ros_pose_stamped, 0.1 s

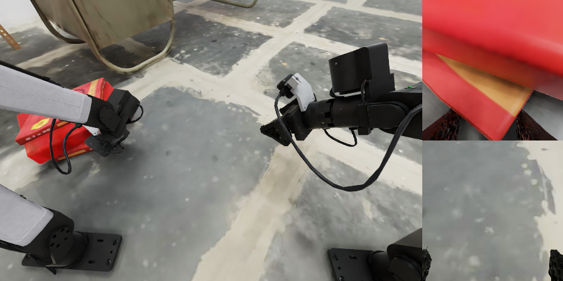R 304 -131 127, 47 58 -67, 76 -65 -2, 93. L 295 384 15, 28 62 -73, 90 -43 -2, 47. Camera -17 7 462, 60 6 -80, 6 -100 -3
right_pose: {position: {x: 0.3042, y: -0.1314, z: 0.1271}, orientation: {x: -0.831, y: -0.378, z: -0.366, w: 0.180}}
right_gripper: {position: 0.0933}
left_pose: {position: {x: 0.2948, y: 0.3843, z: 0.0149}, orientation: {x: -0.790, y: -0.494, z: -0.303, w: 0.202}}
left_gripper: {position: 0.0465}

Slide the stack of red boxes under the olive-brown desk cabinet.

right_pose: {position: {x: 0.3041, y: -0.1315, z: 0.1271}, orientation: {x: -0.831, y: -0.378, z: -0.366, w: 0.180}}
right_gripper: {position: 0.0938}
left_pose: {position: {x: 0.3132, y: 0.4247, z: 0.0272}, orientation: {x: -0.800, y: -0.453, z: -0.342, w: 0.195}}
left_gripper: {position: 0.0462}
